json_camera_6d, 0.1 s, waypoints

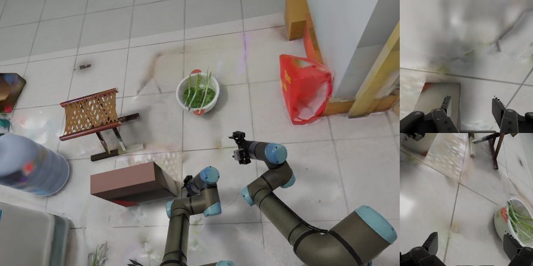R 153 63 1351, -46 -6 89, -23 -96 -18, 87. L -74 307 1435, -38 43 82, 16 90 -41, 60. Camera 1503, -19 -39 -90
{"right": {"position": [0.153, 0.063, 1.351], "rotation": [-0.861, 0.284, -0.423, -0.228, -0.957, -0.179], "gripper": 0.087}, "left": {"position": [-0.074, 0.307, 1.435], "rotation": [0.910, 0.027, 0.413, 0.158, 0.900, -0.406], "gripper": 0.060}}

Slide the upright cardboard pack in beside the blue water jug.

{"right": {"position": [0.154, 0.063, 1.350], "rotation": [-0.859, 0.286, -0.425, -0.229, -0.956, -0.181], "gripper": 0.088}, "left": {"position": [-0.103, 0.259, 1.462], "rotation": [0.912, 0.023, 0.409, 0.156, 0.903, -0.399], "gripper": 0.059}}
